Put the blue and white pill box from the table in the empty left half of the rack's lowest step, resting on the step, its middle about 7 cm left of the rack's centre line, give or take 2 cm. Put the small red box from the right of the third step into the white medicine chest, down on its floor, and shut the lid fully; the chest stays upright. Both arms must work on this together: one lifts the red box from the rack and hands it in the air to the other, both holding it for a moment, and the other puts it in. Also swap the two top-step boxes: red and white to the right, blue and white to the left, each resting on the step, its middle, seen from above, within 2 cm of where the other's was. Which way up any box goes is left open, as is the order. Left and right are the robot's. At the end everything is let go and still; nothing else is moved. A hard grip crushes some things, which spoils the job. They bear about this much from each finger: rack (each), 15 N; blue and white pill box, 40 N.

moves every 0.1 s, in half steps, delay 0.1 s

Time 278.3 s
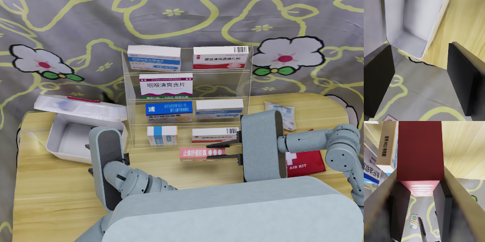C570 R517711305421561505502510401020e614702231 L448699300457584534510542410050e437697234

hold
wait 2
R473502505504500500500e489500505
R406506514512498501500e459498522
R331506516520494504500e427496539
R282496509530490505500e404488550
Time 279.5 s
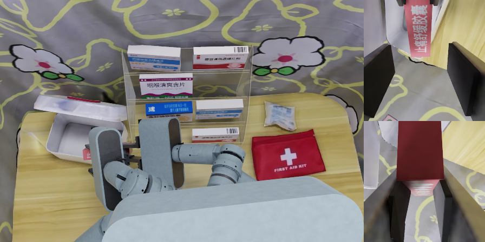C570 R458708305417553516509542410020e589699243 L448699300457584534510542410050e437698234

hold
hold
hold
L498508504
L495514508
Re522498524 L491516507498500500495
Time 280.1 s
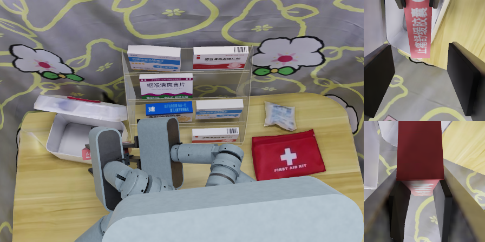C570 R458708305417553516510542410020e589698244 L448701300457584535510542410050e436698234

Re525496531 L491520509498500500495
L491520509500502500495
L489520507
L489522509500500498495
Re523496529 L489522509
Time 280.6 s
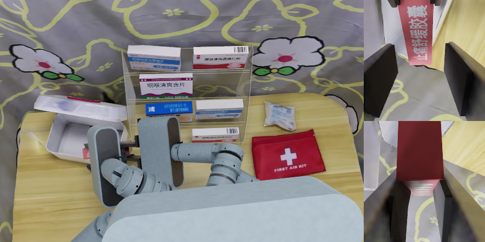C570 R458709306417554516510542410020e591698247 L446705303458584535509542410043e434699232

Re523496529 L489520507498500500495
L489520509
L491518509
L491516505
L496508502500500500495
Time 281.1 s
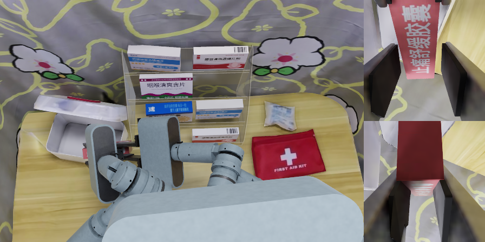C570 R458709306417554516510542410020e593697250 L443711305459584534509541409038e431700230

Re511498511 L500502500500500498495
Re509498511 L500502500500500498495
L500502500500500500495
L500500500500500500495
L500500500500500500495
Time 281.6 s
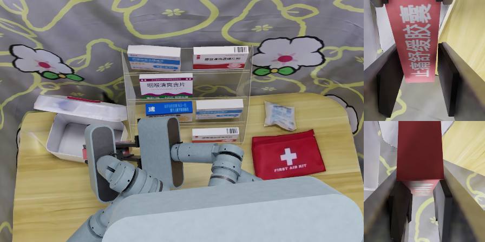C570 R458709306417554516510542410020e594697251 L443711305459585534509541409031e430700229

L500500500500500500495
L500500500500500500495
L500500500500500500495
L500500500500500500495
L500500500500500500495
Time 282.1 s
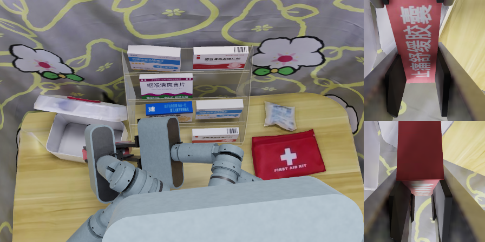C570 R458709306417554516510542410020e594697251 L443711305459585534509541409022e430700229

L500500500500500500495
hold
hold
hold
hold
R500498500500500500520
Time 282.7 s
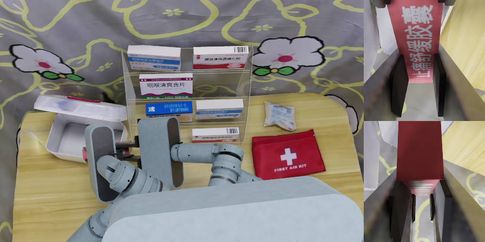C570 R458709305417554516510542410020e594697252 L443711305459585534509541409020e430700229

R500498500500500500520
R500498500500500500507
hold
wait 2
R506496501
R514494500e519500508 Le491500507
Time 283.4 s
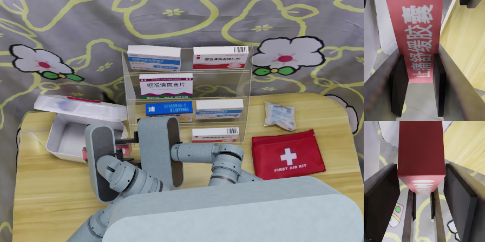C570 R458708305417553516510542410040e595697252 L443711305459585534509541409020e430700229

R520492498e525500507 Le491500507
R522492498
R516496500
R514496500500500500506
R516494498500500500506
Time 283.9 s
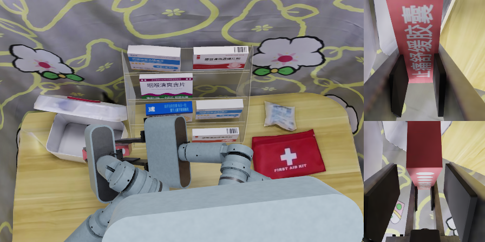C570 R462706305417553516510542410042e598697253 L443712305459585534509541409020e429700230

R516494500
R514496500
R514494500
R512496499
R510496499
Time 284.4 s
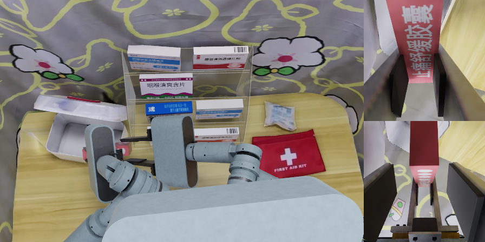C570 R466704305417553516510542410046e601697253 L443712305459585534509541409020e429700230

R506498499
R510490499 L500494500
R516482500 L500488500
R514482501e501504490 L500486502
R510482501e495504489 L500486502
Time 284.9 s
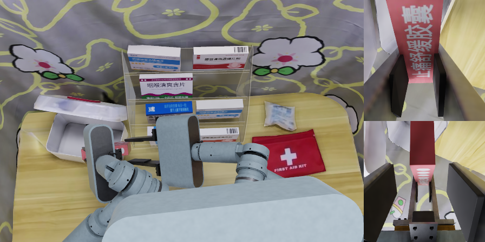C570 R469702305417554516510542410046e603698253 L443710305459585534509541409020e429700231

R504488498 L500492500
hold
hold
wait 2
L491504505504502504500e493504491
L470516519511506511500e476514463
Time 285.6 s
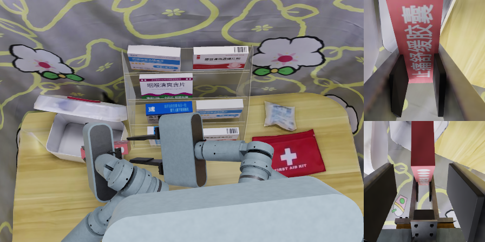C570 R470700304417553516510542410046e602698252 L443709306459584535509542410020e429700230

L445524528518514520500e459522435
L437522527519520526500e448522420
L444516516515518528500e452516426
L463508506510512519500e469508450
L484504500503504508500e486504478
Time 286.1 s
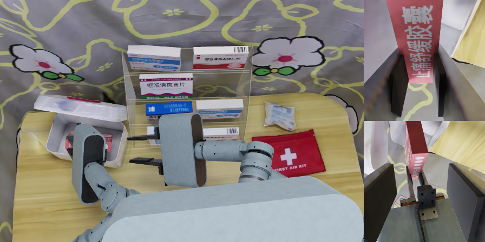C570 R470700304417553516510542410046e602698252 L430712312451569554487555418020e420704217

L496504498
hold
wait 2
L500506504500502498500
L499514508500502496500
L499522510501502494500
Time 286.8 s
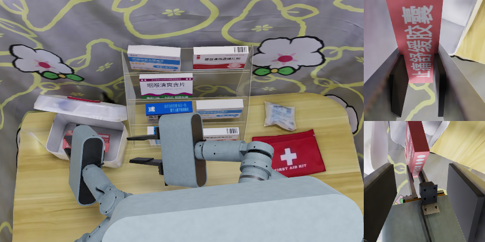C570 R470700304417553516510542410046e602698252 L429714313450567555484555418020e418704214

L501524512501504494500e501502476
L499524510501504494500e503502474
L499526508501502492500
L499526510501502494500
L499526510499504494500
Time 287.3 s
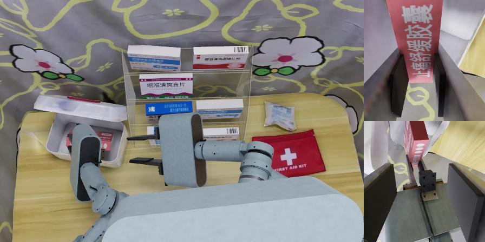C570 R470700304417553516510542410046e602698252 L429720316457569557485557419020e417705209

L499526510499504494500
L497524510501502494500
L499524510501502494500
L499524510501502494500
L499526512501502494500
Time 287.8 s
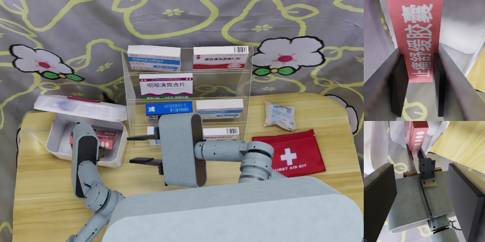C570 R470700304417553516510542410046e602698252 L429726319463572559486558420020e413705208

L499526510501504494500
L499524510501504494500
L499524512498502496500
L499524512498502496500
L500522514498502496500
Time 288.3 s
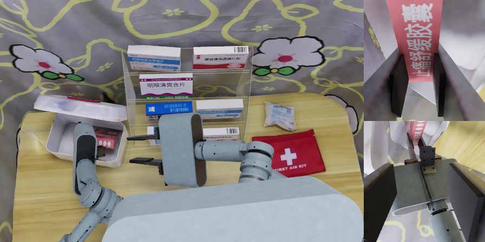C570 R470700304417553516510542410046e602698252 L430733322468574560487559420020e410705206

L499522512500502496500
L499520510
L497518506
L500516502498500500500
L500510500498500500515
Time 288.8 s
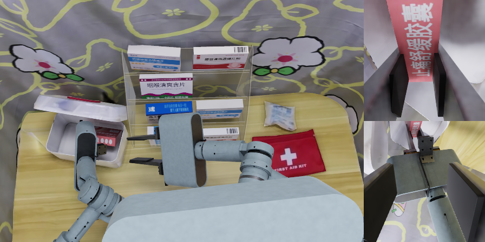C570 R470700304417553516510542410046e602698252 L430739325471575560487559420020e408704207

L500502500500500500515
L500500500500500500505
hold
L500498500
hold
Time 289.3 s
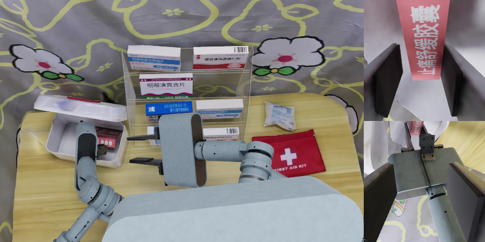C570 R470700304417553516510542410046e602698252 L430739325471575560487559420035e408704206

L501494506508502499500
L503490512516502498500
L502488514521500496500
L502486516523502496500
L501484512520502498506
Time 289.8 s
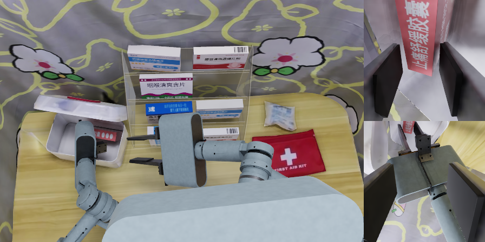C570 R470700304417553516510542410046e602698252 L430736328473567569488569429035e405704203

L501482510518500498506
L500480500510500499505
L497478492
L499474490
L499476492
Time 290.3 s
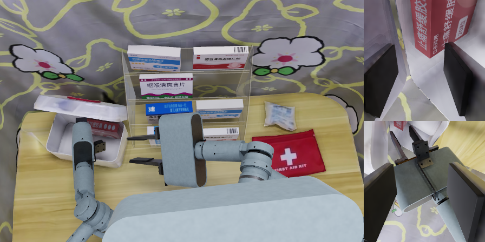C570 R470700304417553516510542410046e602698252 L430731329474560576489576436044e403704199

L499476490500500500505
L499476490500500500505
L501476490
L501476488500498502500
L503476486
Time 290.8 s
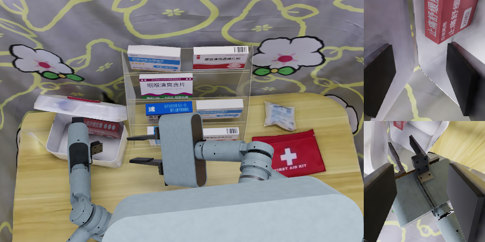C570 R470700304417553516510542410046e602698252 L430725327474559576489576436048e403704198

L505478487
L503478486498498502500
L503478486
L507476487500498502505
L506478485500498502505
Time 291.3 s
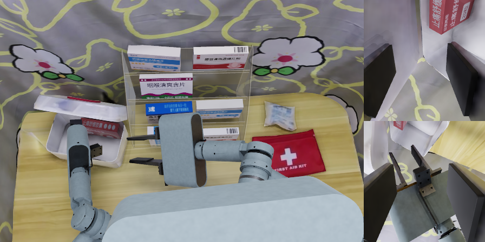C570 R470700304417553516510542410046e602698252 L431719323471560575488575435050e406704198

L505478487500498502500
L503478486
L506478485498498502500
L506480485
L505478488500498502500
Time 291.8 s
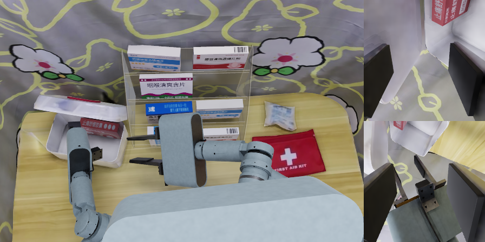C570 R470700304417553516510542410046e602698252 L432712318468560574488574434053e411705198

L503478488e535502492
L505476490500498502505e539500492
L503476490498496502505
L502472496
L502474500
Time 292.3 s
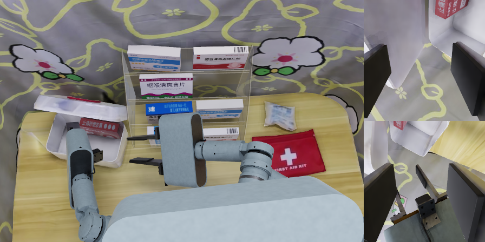C570 R470700304417553516510542410046e602698252 L432707316465560572488573433058e417705197

L502476502502500498505
L502478502500500498505e511500511
L500488500e507500507
L500494502
hold
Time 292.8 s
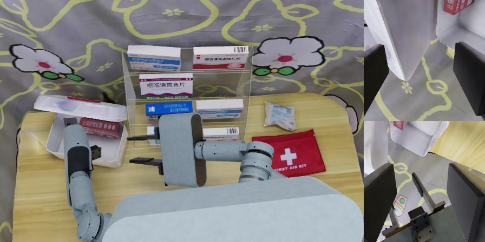C570 R470700304417553516510542410046e602698252 L433702316465560572488574433062e419705201

Le511500487
Le516500484
Le516500484
L501498508
L502496516
L504492521
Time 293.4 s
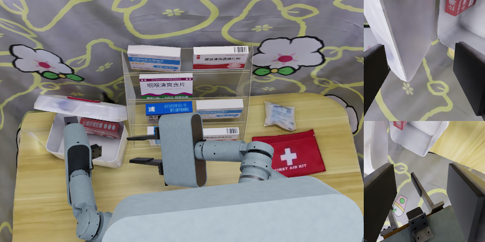C570 R470700304417553516510542410046e602698252 L433701318466560573488574434062e419705204

L505492525
L503492526500500500506e520498522
L503492525500500500506e518498522
L503494525
L503496526
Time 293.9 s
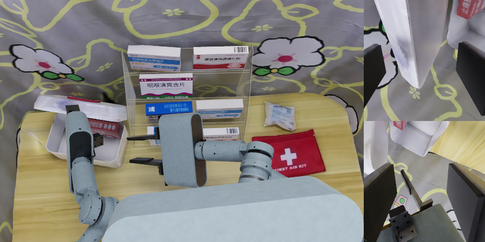C570 R470700304417553516510542410046e602698252 L434700324466560572489574433068e422705209

L505500527
L505504525
L504510523
L502516520e482498520
L500520516e476498518
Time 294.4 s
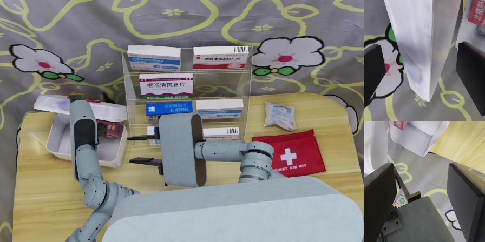C570 R470700304417553516510542410046e602698252 L436702331466560572489574433068e422704214

L500520514
L501522506
L500524502
L497520490
L496512479
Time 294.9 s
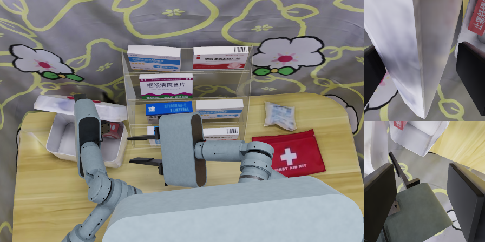C570 R470700304417553516510542410046e602698252 L436707332466560572488574433068e419704213

L495510473
L495508473
L495508473
L497508474
L497510475
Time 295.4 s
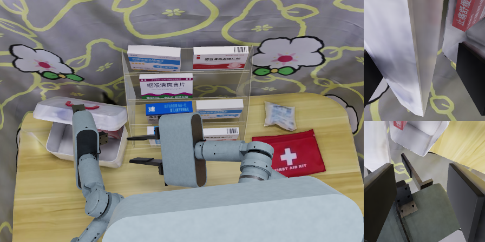C570 R470700304417553516510542410046e602698252 L435709326466560573488574434068e417705208

L495512475
L495512475
L497512474e504500464
L497514475e506500460
L495518475
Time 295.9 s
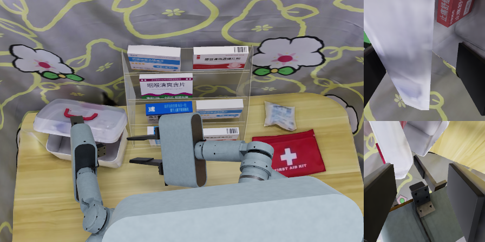C570 R470700304417553516510542410046e602698252 L434712319466560573488574434068e415705200

L494518477
L496518477
L496518477
L496518477e504496464
L496520479e506496464
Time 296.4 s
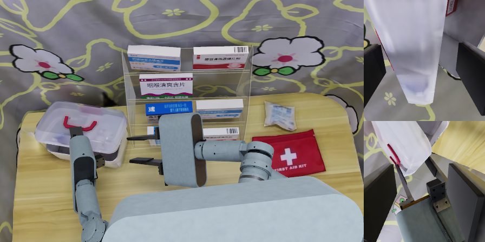C570 R470700304417553516510542410046e602698252 L432716314466560572488574433068e413705192

L496522479
L496522481
L498522484
L498524484
L498524486
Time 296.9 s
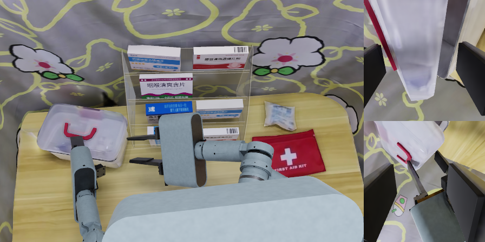C570 R470700304417553516510542410046e602698252 L432721309466560572489574434068e412703185

L496524485e501496476
L498524486e503494474
L497522488
L497518492
L499516494
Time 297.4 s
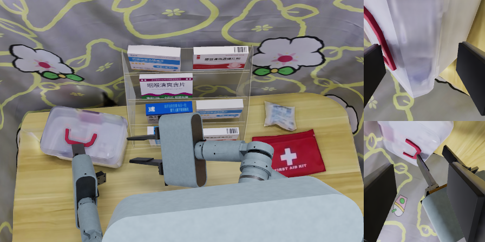C570 R470700304417553516510542410046e602698252 L431727306466560572489574433068e411702179

L499514494
L498512496
L498512496
L498508496
L500506498
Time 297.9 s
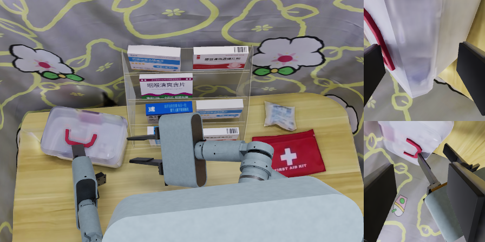C570 R470700304417553516510542410046e602698252 L431728306466558574489575435069e410702178

L501498494
L499490492
L497486490
L497480488
L499478488
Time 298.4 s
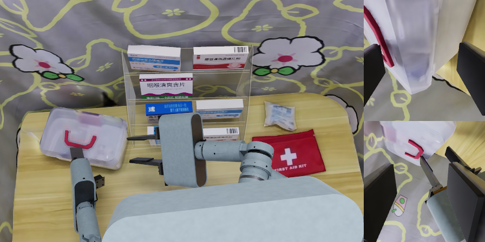C570 R470700304417553516510542410046e602698252 L430726303466560572489574433069e410702177

L499478490
L499478490e517498488
L499476490e522498484
L499480490
L499482492
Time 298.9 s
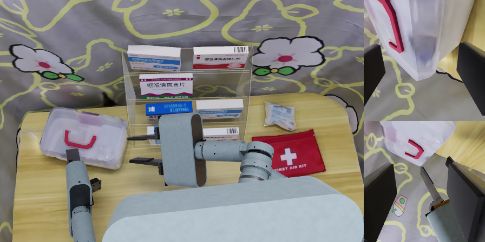C570 R470700304417553516510542410046e602698252 L430720301466560572488574434069e412701174

L499490494
hold
hold
hold
hold
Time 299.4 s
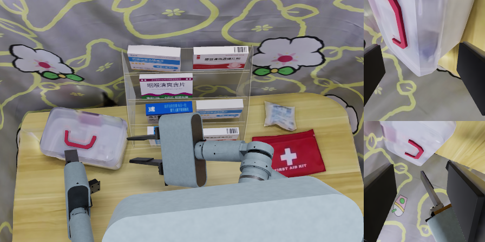C570 R470700304417553516510542410046e602698252 L430719300466560572488574434069e413701174

hold
hold
hold
hold
hold
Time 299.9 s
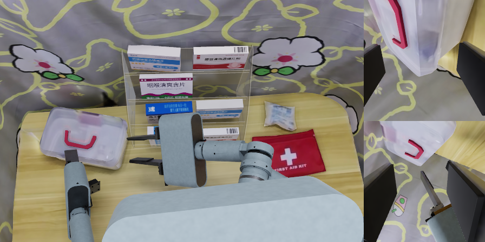C570 R470700304417553516510542410046e602698252 L430719300466560572488574433069e413701174

hold
hold
hold
hold
hold
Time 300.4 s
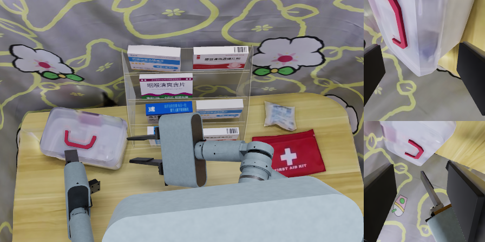C570 R470700304417553516510542410046e602698252 L430719300466560572488574433069e413701174

done
